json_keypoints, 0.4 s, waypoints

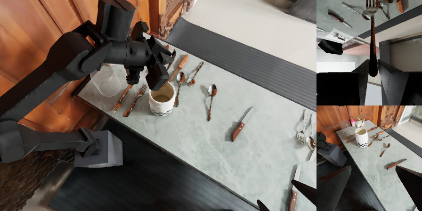R 153 -158 337, 44 63 -64, 82 -58 -1, 86. L 342 205 336, 66 -55 -51, 65 76 1, 13. Camera 68 81 710, 32 19 -93, 51 -86 0
{"right": {"points": [100.6, -233.7, 414.5, 110.0, -127.8, 337.7, 196.5, -189.1, 337.0]}, "left": {"points": [262.1, 271.5, 397.0, 352.1, 217.6, 336.5, 331.1, 192.7, 336.2]}}

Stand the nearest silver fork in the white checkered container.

{"right": {"points": [100.6, -233.7, 414.6, 110.0, -127.8, 337.7, 196.5, -189.1, 336.9]}, "left": {"points": [263.3, 283.5, 385.4, 350.9, 218.6, 334.3, 338.3, 203.2, 336.0]}}
